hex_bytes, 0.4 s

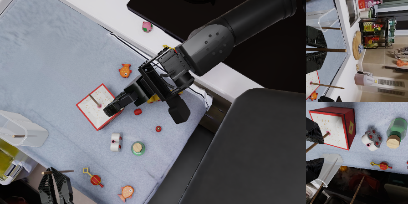R -125 750 154, -69 68 -23, -40 -63 -66, 30. L -244 667 -20, -36 18 92, 93 1 37, 5. Camera 926, 0 97 22, 100 0 0

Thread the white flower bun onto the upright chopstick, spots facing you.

9B081395AB5FA30D5FB01800800800800800800FFF
